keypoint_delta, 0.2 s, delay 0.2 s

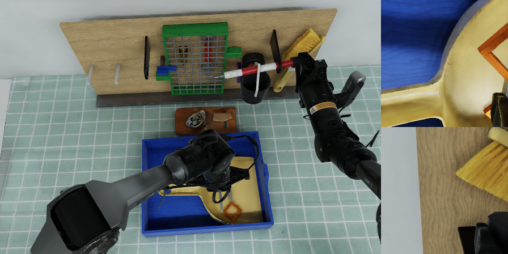R 235 618 471, -13 9 99, 1 100 -9, 24. L 40 786 229, 9 100 -2, 99 -9 6, 5. Camera 858, -4 89 45, 100 4 0

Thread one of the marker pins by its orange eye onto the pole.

R500500500500524498500476502 L458458504555458600568463615
